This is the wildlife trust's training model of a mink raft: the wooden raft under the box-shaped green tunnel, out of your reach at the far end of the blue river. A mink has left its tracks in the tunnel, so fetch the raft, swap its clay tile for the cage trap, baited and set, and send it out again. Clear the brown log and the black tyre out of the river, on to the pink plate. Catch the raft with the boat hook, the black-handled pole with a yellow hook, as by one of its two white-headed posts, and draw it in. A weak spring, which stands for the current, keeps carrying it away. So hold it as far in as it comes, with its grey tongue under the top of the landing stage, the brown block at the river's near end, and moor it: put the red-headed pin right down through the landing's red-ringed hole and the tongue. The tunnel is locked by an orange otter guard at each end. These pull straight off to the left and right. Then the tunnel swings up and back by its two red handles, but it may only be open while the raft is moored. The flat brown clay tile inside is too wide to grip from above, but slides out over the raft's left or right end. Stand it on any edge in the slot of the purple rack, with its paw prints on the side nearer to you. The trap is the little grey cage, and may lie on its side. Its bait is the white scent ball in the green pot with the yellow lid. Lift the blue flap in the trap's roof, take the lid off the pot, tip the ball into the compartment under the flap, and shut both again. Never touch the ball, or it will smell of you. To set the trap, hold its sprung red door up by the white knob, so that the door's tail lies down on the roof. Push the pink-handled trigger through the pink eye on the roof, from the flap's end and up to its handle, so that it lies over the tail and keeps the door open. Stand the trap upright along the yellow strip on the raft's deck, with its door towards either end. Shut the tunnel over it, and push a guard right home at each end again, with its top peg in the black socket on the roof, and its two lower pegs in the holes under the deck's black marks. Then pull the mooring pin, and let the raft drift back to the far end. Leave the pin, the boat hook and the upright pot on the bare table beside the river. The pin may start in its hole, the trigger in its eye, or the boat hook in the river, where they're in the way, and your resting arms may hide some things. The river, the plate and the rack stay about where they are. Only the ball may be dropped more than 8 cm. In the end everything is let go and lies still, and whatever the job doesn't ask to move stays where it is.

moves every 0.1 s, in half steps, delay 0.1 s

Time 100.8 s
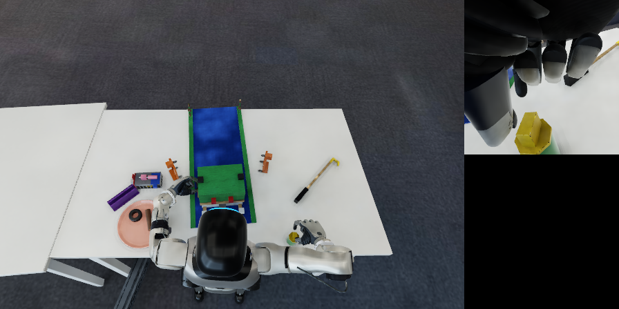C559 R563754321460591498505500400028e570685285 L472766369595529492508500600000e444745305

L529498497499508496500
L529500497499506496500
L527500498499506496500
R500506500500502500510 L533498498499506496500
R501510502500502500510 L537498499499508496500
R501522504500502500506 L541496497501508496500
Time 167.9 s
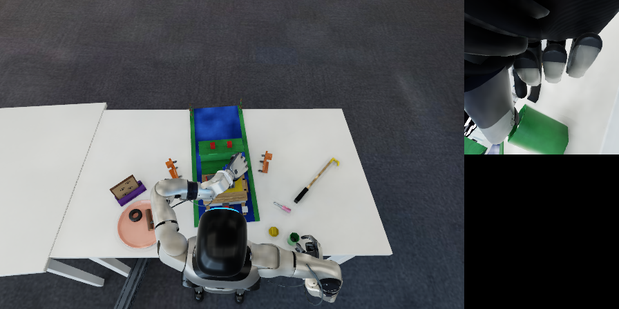C559 R569762317434540563431500428024e572714282 L508737381493590543582481553029e452706340

R501502491 L495496504
R501504491 L497488476
R503504491 L499482452
R501504491 L501482462
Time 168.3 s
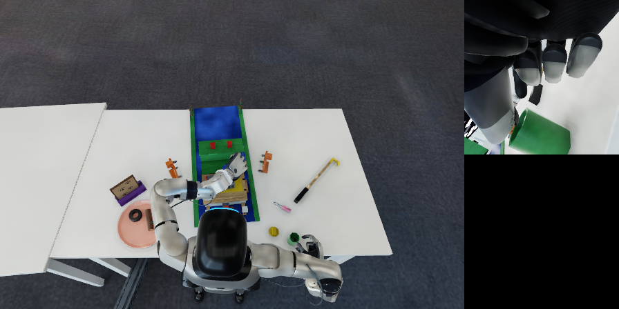C559 R569762317434540563431501428024e572714282 L507737377492591541582482555029e451706340

R502502493 L499488484
R501502496 L496494501
L495496504
L495496506
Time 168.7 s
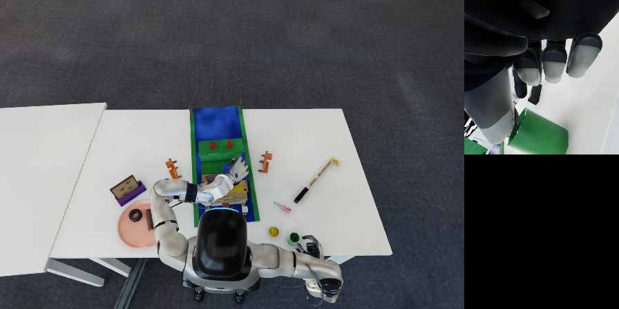C559 R569762316434541563431500428024e572714282 L508736375493591541582482555029e451706340

L495496506
L497496503
L499498503
hold
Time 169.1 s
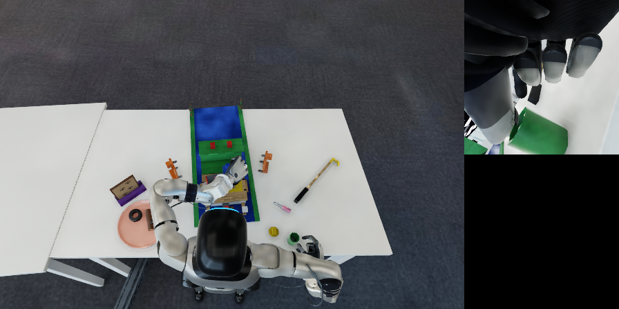C559 R569762316434541563431500428024e572714282 L507735375492590542582482555029e451705340

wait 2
R500500500500500500532 L489490506496498495500
R500500500499500498532 L478480511493496492500
R496506501500502500514 L456464520483490485500
R493510504 L445452526476488478500
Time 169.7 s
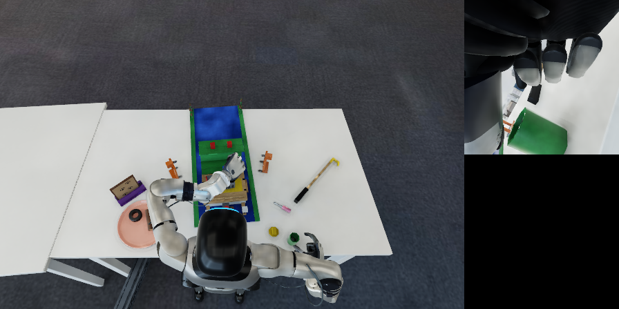C559 R569763316434542563431500428053e572714282 L503732378494592540578480559029e446703337

R487520511500506500500 L417444524466482465500
R482530516500510500500 L400444517458480454500
R479532521501508502500 L390462497452476448500
R482530522 L397480478450476442500
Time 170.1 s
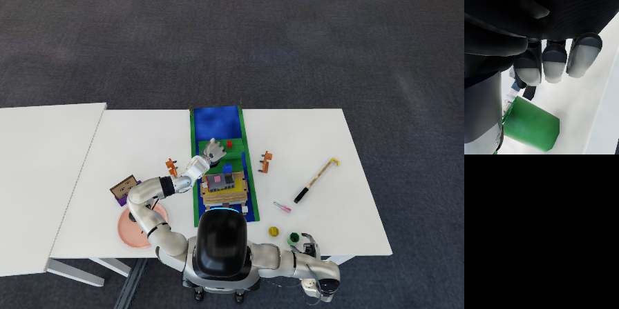C559 R566767317436542564429499430053e571716282 L483723383511597520562478575029e433699329

R490516516 L399494465450474440500
R494508508 L398500461450474440500
R497500505 L403522451455476443500
R499500504 L405540444457476444500
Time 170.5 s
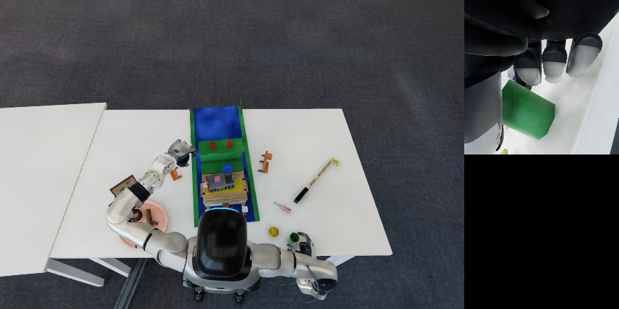C559 R565770319436543564429499430053e571719283 L461725377540591496539487591029e423698315

R499498504 L421566437466482452500
R499498504 L434578437474486458500
R499498504 L439592433478486465500
L435598434480484469500
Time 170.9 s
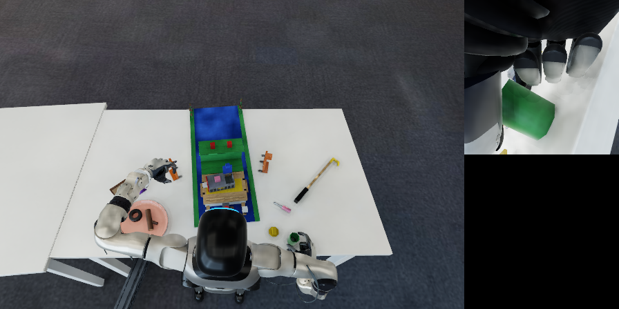C559 R565770319436543564429499430053e571719283 L446740365561578485525498597029e419697305

L458560459489490478500
L480522483496494489500
L499500496500498494500
L499502496498496494500
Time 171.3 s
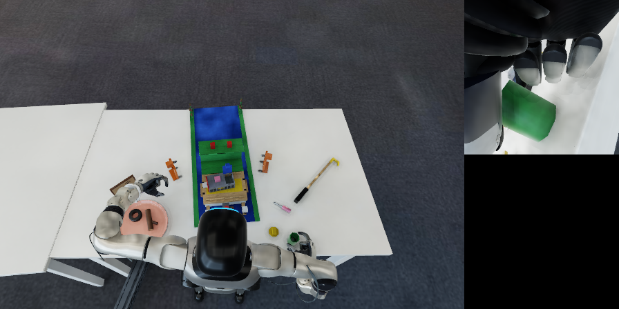C559 R565769319437542565428499430053e571719283 L441747360567573484522501598029e418698303

L499500496498496494500
L499502496497496497500
hold
hold
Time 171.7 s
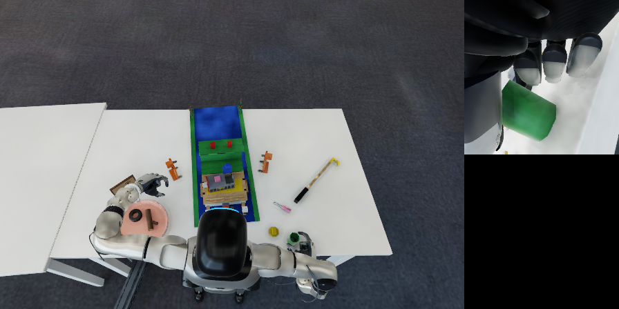C559 R565769319437542565428499430053e571719283 L441747360568571485521501598029e418698303

hold
hold
hold
hold
R498500501500500500460
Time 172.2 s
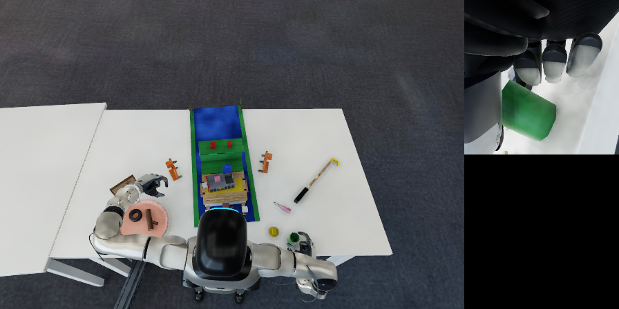C559 R565769319437542565428499430053e571719283 L441748359568571485521501598029e418698303

R500500500500500500460
R500500500500500500468
R500500500499500498468
R500500500500500500468
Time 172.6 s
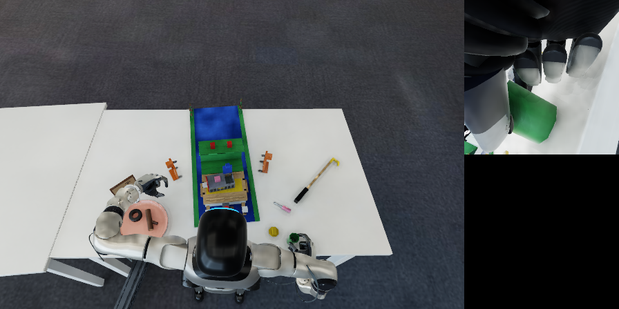C559 R564769319437542565428499431035e571719283 L441748359568571485521501598030e418698303

hold
hold
hold
hold
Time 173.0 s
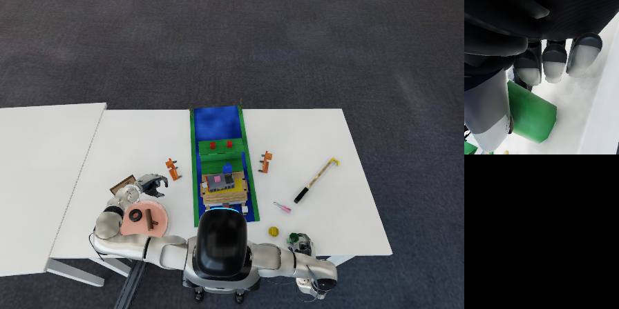C559 R564769320437542565428499431035e571718283 L441748359568571485521501598030e418698303

hold
R497494505501498497490
R495488510
R490474520502496493490
R484464528502494493490
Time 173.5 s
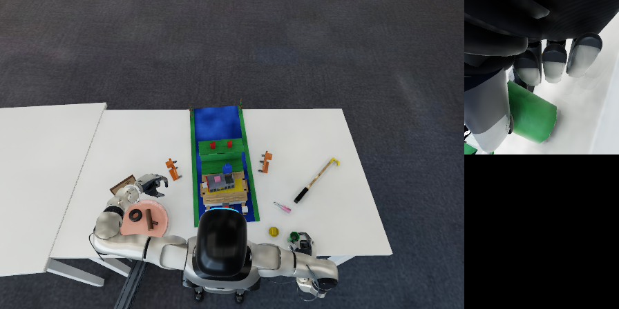C559 R565767321438543565428501431035e572716284 L441748359568571485521501598030e418698303

R466466559506490486490
R452474587509488481490
R440478603511484474490
R439480605509482468490
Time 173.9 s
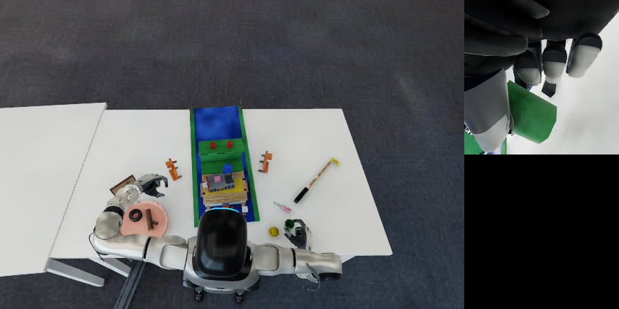C559 R557761335438546563434513426035e573712289 L441748359568571485521501598030e418698303

R436478604511480463490
R432476603514478458490
R425472601517476453490
R423468600520474450490
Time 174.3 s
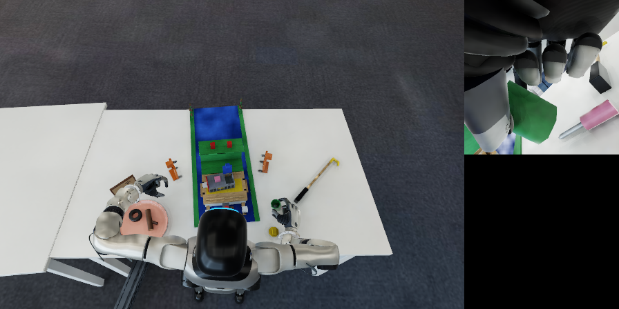C559 R545758354441556559450532420035e572712298 L441748359568571485521501598030e418698303

R418464597521472447490
R419460597522470445490
R415456590526470442490
R411452585527470441490
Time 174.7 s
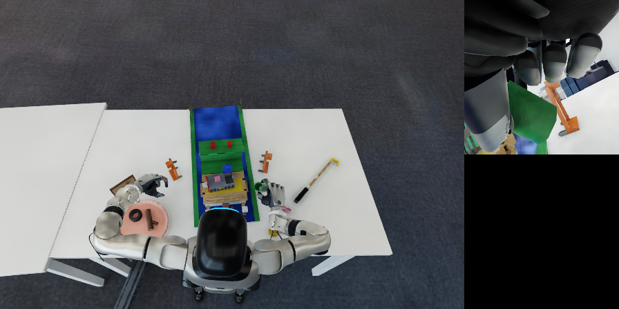C559 R529752370449567555480552417035e567715310 L441748359568571485521501598030e418698303

R403450564527470441490
R395446546529470438490
R430458524521482460490
R468472512515492481490
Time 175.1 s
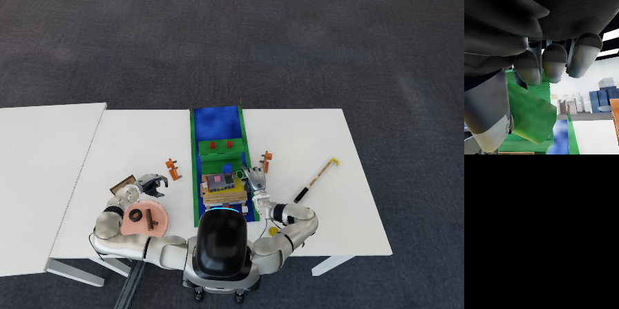C559 R512747378462575555514563424035e561714321 L441748359568571485521501598030e418698303

R495480510510500497490
R490476509509496501490
R490476509509498501490
R490476509509498501490
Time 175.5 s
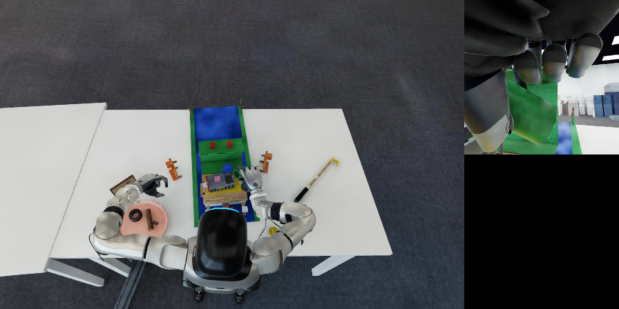C559 R513747378465576555515563424035e559714323 L441748359568571485521501598030e418698303

R492478509509498501490
R493484504505498503490
R496490501
R498494501
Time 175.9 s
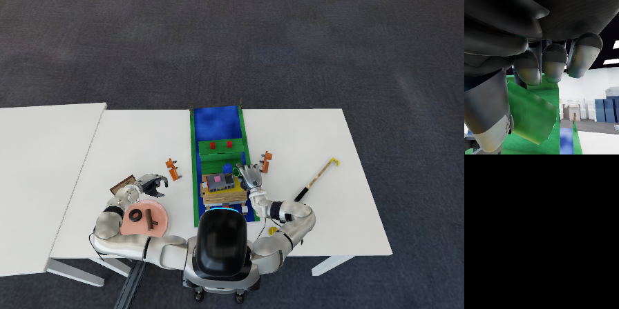C559 R512745379464574557515565426035e559713323 L441748359568571485521501598030e418698303

hold
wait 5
R498502501503500497490
R497504499506500494490
R496506499512500486490
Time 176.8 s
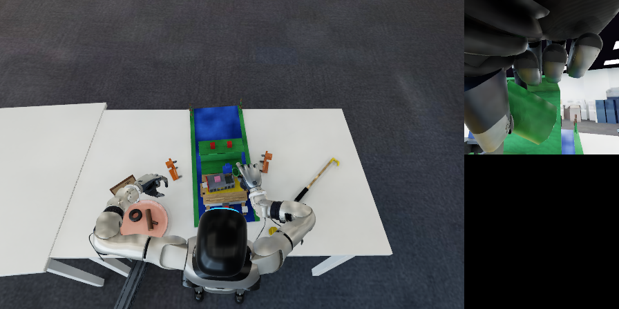C559 R511744379464573558516566427035e559714323 L441748359568571485521501598030e418698303

R495510497516500478490
R495514497519502473490
R495514497523502472490
R495512497523502472490
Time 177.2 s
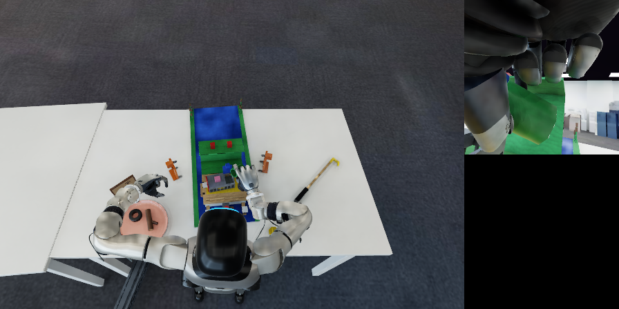C559 R509746378473570566525571434035e556716325 L441748359568571485521501598030e418698303

R497514497522502470490
R499512496522502470490
R499508496522500470490
R499504496522500470490
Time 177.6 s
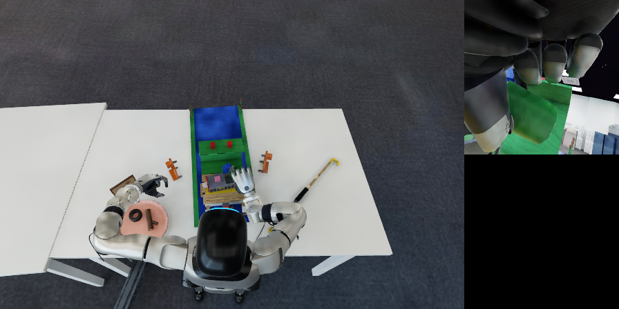C559 R508747378484565575536574444035e552718327 L441748359568571485521501598030e418698303

R498502494522500470490
R496500495524500469490
R496498495524500469490
R498498494524500469490
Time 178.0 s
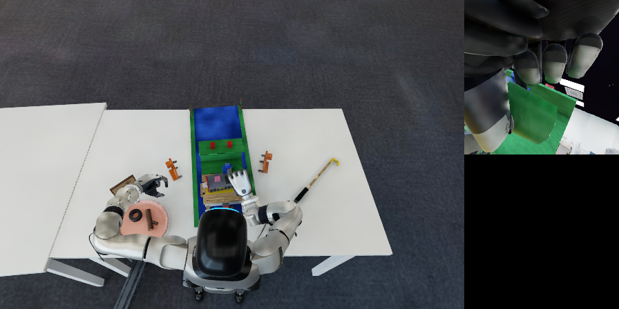C559 R507747377494556583549574453035e549719328 L441748359568571485521501598030e418698303

R498500494523500472490
R499502496515500481490
R499502498509500489490
R502502499503500495490
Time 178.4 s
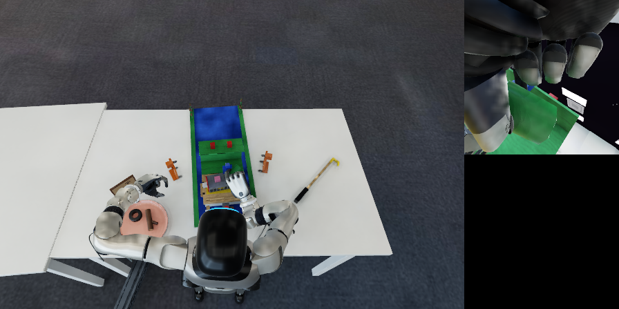C559 R507746376500549587557572460035e547720329 L441748359568571485521501598030e418698303

hold
hold
hold
hold
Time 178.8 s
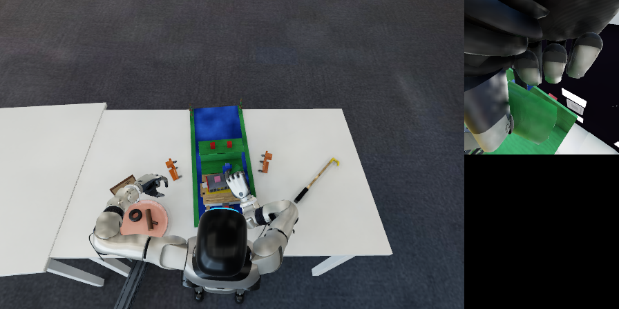C559 R507746376500548588558571460035e547720329 L441748359568571485521501598030e418698303

hold
hold
hold
R503498501495500506490
R505496503491500511490
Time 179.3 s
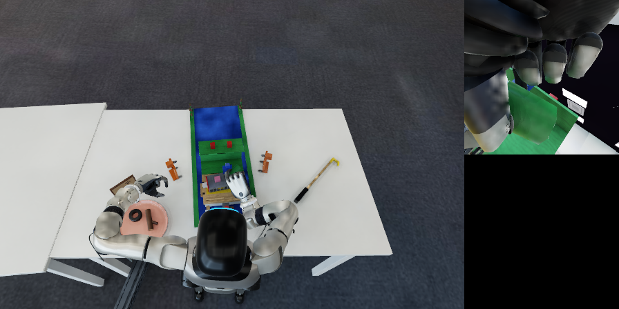C559 R507746376500548587558571460035e548719329 L441748359568571485521501598030e418698303

R509492503479500528490
R510490505468500539490
R514488506458500553490
R514486504452498559490
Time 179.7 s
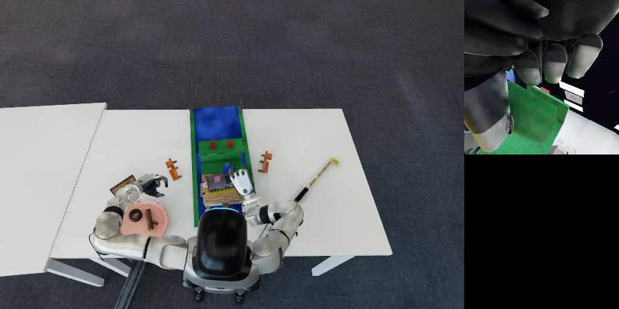C559 R510745378492560580544574449035e553717326 L441748359568571485521501598030e418698303

R518482503450498566490
R515480500448498569490
R543498491456506573490
R570516482462514573490
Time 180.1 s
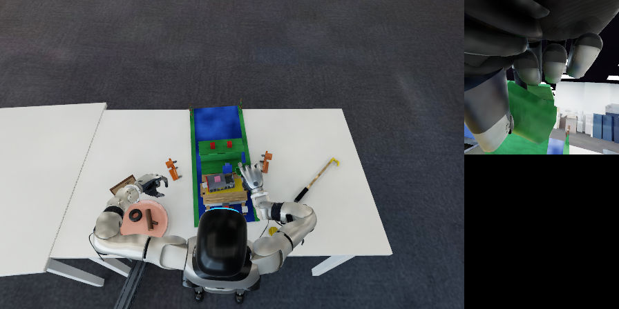C559 R517743378468573560515567427035e562713319 L441748359568571485521501598030e418698303

R591530457470524572490
R596528440476530570490
R591526417479532567490
R582522407481532567490
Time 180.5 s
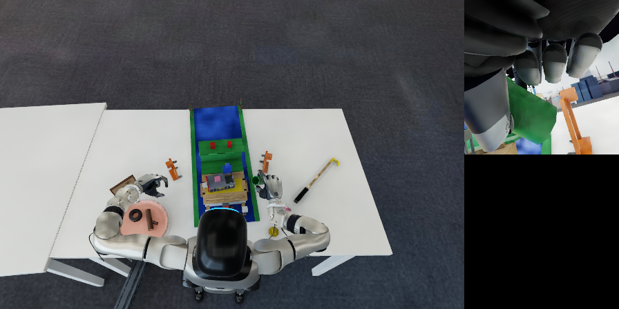C559 R535751367451568554478551417035e570713305 L441748359568571485521501598030e418698303

R577522398483530564490
R576524396483530564490
R577524392484530555490
R577526385483528552490
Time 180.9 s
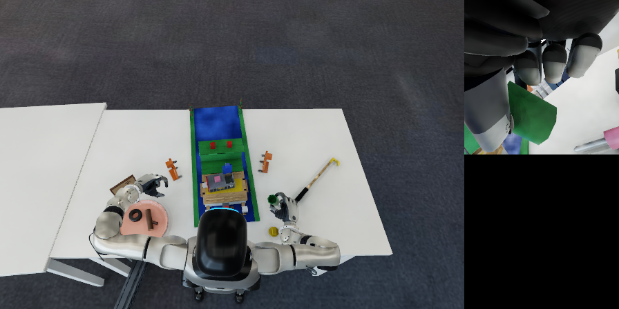C559 R549757348438555556449527418035e573710293 L441748359568571485521501598030e418698303

R571524379484524543490
R570524375487522538490
R561528386488520529490
R552532400491516524490
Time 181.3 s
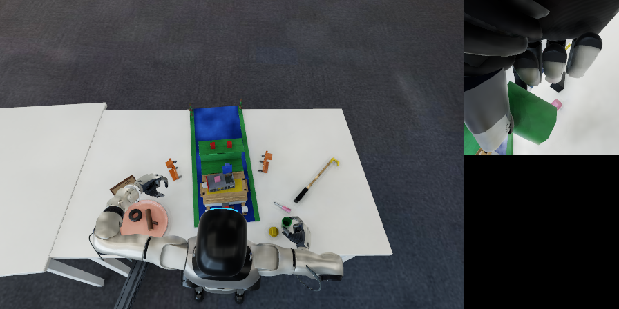C559 R560762328434544561435506424035e573712286 L441748359568571485521501598030e418698303

R535536437493510513490
R523538467495506504490
R516526484495504497490
R516514484493506498490
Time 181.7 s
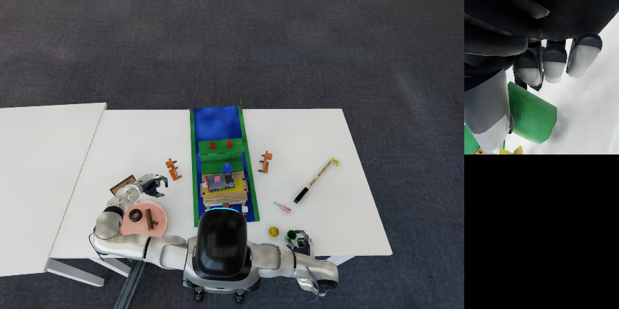C559 R562768322432540562433502426035e571718283 L441748359568571485521501598030e418698303

R514506485493506498490
R510506484493506498490
R510506484493504498490
R510504484493504498490
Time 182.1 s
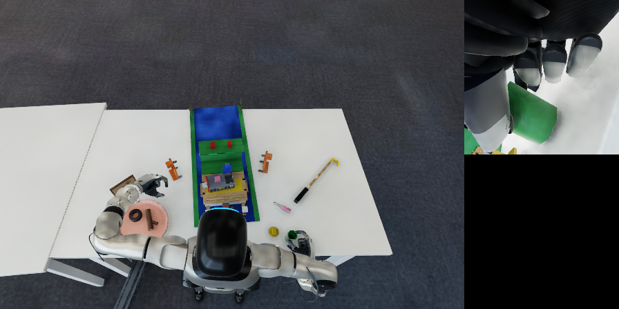C559 R563768321433541562433502426035e571718282 L441748359568571485521501598030e418698303

R509504489
R504502492
R503502495
hold
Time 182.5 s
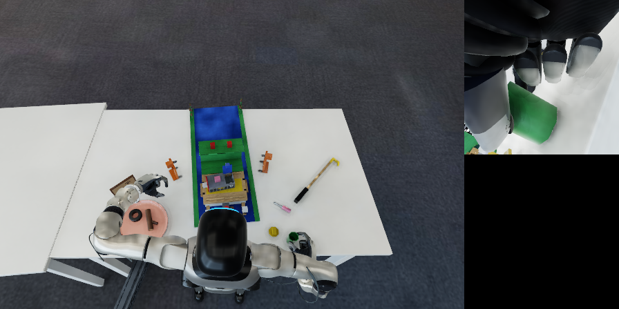C559 R564769320434542562432501427035e571718282 L441748359568571485521501598030e418698303

hold
hold
hold
R500500500500500500524 L511492507504506505468
R500500500500500500524 L521486514506510511468
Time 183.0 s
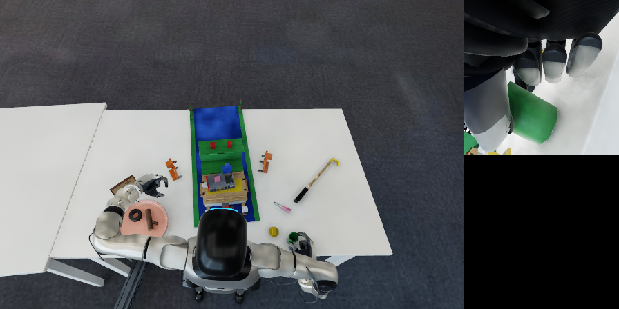C559 R564769320434542562432500427035e571718282 L441747360568572485521501598008e418698303

R503492497500500500517 L548472531512520524494
R506486494500500500505 L568464542515528533500
R513474488 L590454551524540543500
R514468483 L599450555530548547500
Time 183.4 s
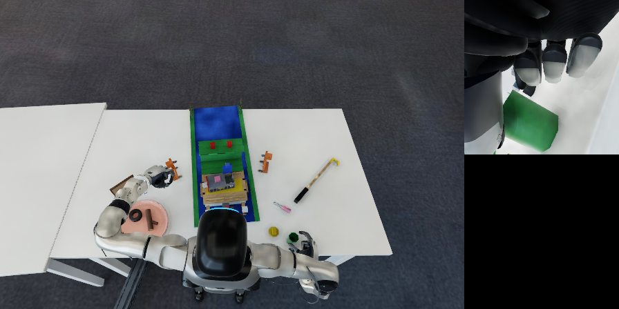C559 R566767319435543563431501428051e572715282 L452741367552583482537497593000e420699308

R501458491497488490500 L601450548536556541500
R482456504491478480500 L594454538537560532500
R466460511486468469500 L590462526538564521500
R455468516485466465500 L588464518538568515500
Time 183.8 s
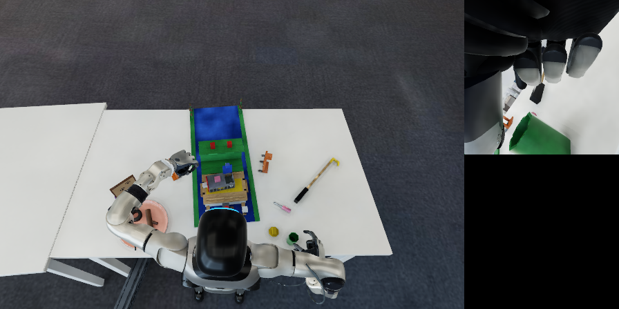C559 R567759318436554555438506422051e573705283 L471733373529595486570489571000e425702320

R447480519482460457500 L589474522539568517500
R444490522481454452500 L591482530541568518500
R443500524479450448500 L587504550545558530500
R443508524478448444500 L580520567548548539500
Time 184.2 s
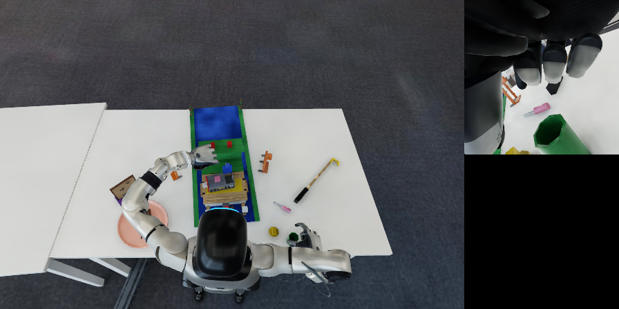C559 R559755322444577532462510408051e572692286 L488729378517599502593484533000e436703331

R443518526478450444500 L565538567546536540500
R446524528479452446500 L551546562543526537500
R451538530482456449500 L530546528526516523500
R453550532486456450500 L518534503514506512500
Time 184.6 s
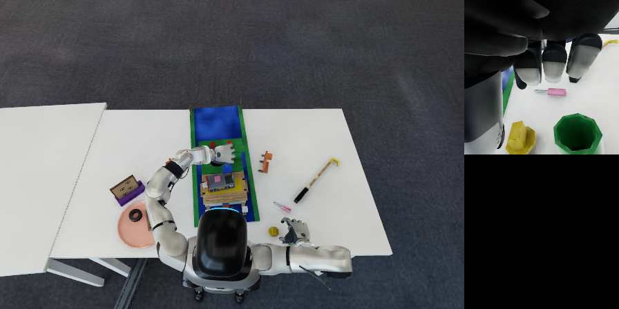C559 R550760326466594505492502400051e572690287 L498738387498597523599499513000e447704338

R472532524494472466500 L518514469501504502500
R491508519502486480500 L524496448494504500500
R500494513506494492500 L527494441489504497500e485520492
R493492513506494498500 L531500438484504495500e489524493
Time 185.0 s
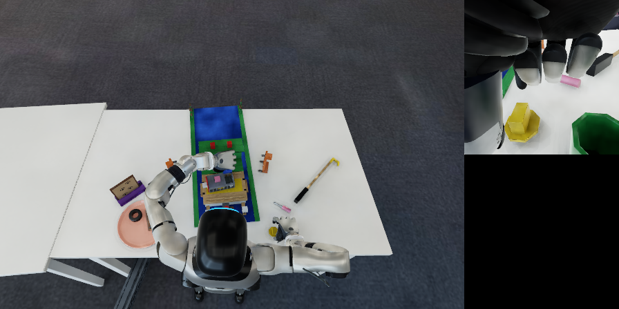C559 R547766327479598497502497400051e573696288 L499742381495598519599503514000e446707338

R492492513506496500500 L531510444483504493500
R492492513506496500500 L528518449481504493500
R494494508 L522528464483504493500
R495494506 L521532472484504495500
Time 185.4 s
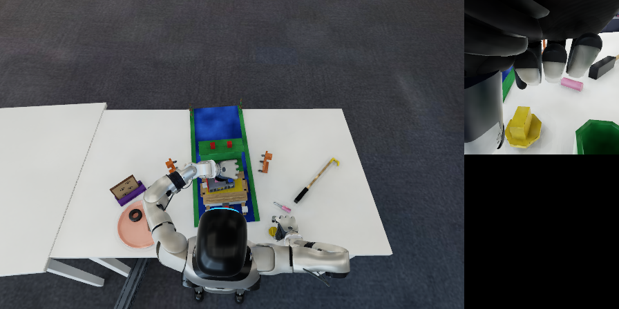C559 R546765328479598498504499400051e573696288 L501747373497600507599502514000e445711336

R497496503 L519530481488504495500
L515526489490504495500
L515512493494504495500
L511502496
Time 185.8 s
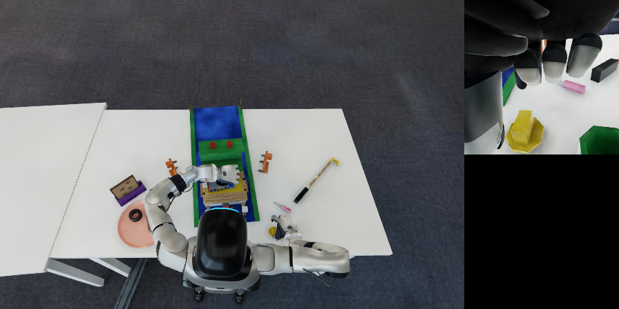C559 R546765329479598499505500400052e573696288 L502753371499600499599501514000e446714336

L511496496
L513494496
L513494496
L511494496
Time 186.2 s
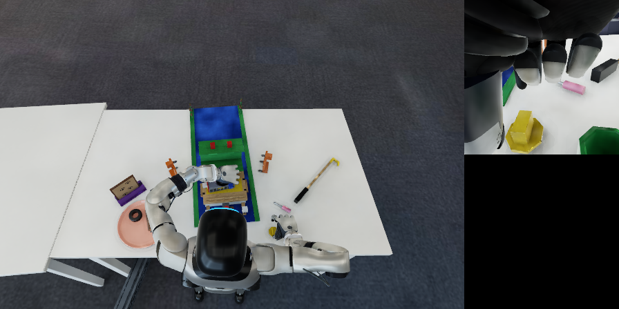C559 R546765329479598499505500400052e573696288 L502753371499600499599501513000e446714336

L511494496
L508494498
L504496499
hold
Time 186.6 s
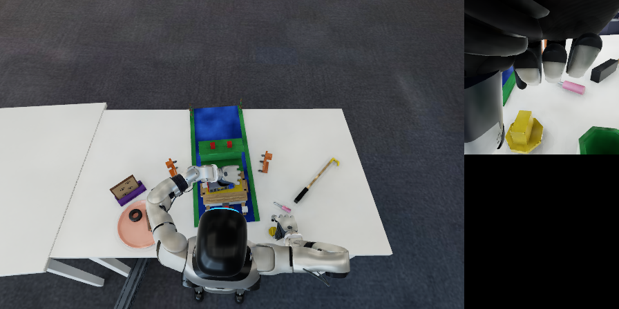C559 R546764329479598499505500400052e573696288 L503753370500600499599501512000e446714336

hold
hold
R500500500500500500486 L498490501
R500500500500500500486 L498482501499498498500
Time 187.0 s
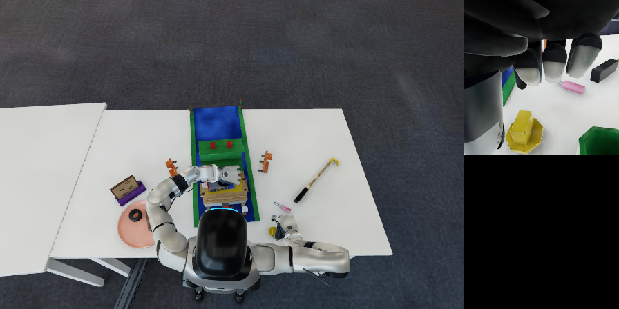C559 R546764329479598499505500400045e573696288 L504752370499600500599501511000e446713336

R500506500500500500494 L495464497496496495500
R500512500 L491450497493496492500
R503524501 L470436486479488473500
R506536500 L453430477465482456500
